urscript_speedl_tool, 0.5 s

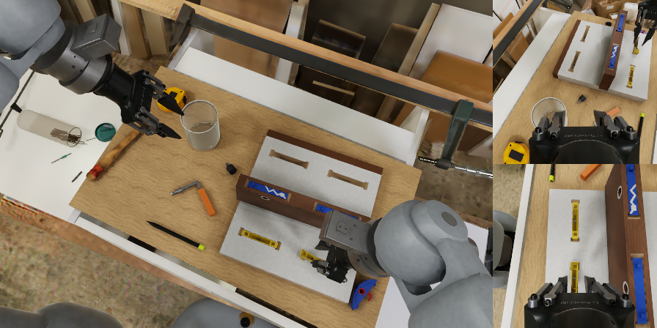R 133 714 94, -23 97 9, 35 0 94, 27. L -124 589 313, 53 85 -3, -4 0 -100, 47. Camera 1161, 0 93 37, 100 0 0

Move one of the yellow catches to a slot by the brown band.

speedl(in_tool([0.006, 0.000, 0.028, 0.00, 0.00, 0.00]), a=5) # right
rq_move(187) # right
speedl(in_tool([0.000, 0.000, 0.000, 0.00, 0.00, 0.00]), a=5) # left
rq_move(136) # left
